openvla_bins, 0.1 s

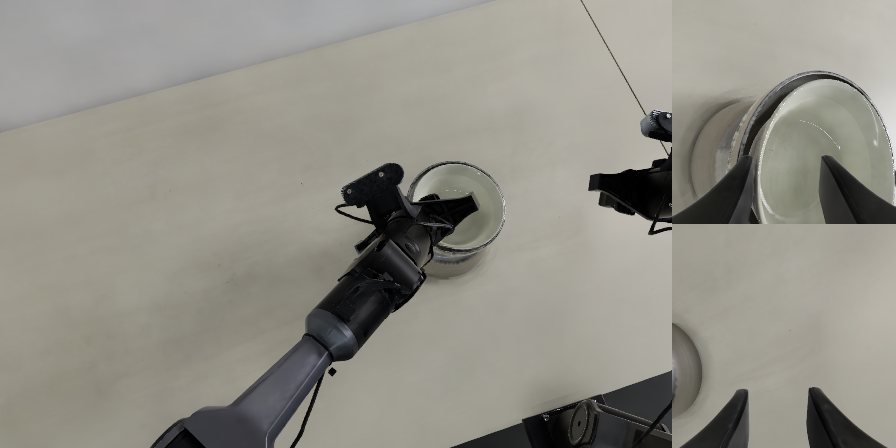R 377 -33 778, -18 3 98, 97 19 17, 29. L 119 -18 786, 32 -31 89, 82 -38 -43, 34. Camera 884, 0 -33 -94

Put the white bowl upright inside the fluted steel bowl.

128 128 128 128 128 128 78 124 131 117 128 128 128 94
